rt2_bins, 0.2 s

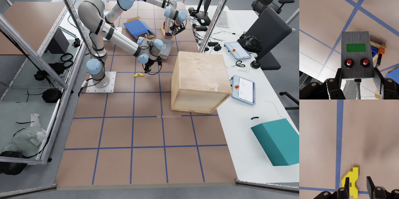R 420 -291 68, -34 -4 -94, 12 -99 -1, 32. L 737 241 166, -3 66 -75, -85 -41 -33, 54. Camera 421 -1124 993, 3 49 -87, 100 -3 2

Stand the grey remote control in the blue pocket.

0 128 128 128 128 128 128 162 120 143 137 136 169 109 216
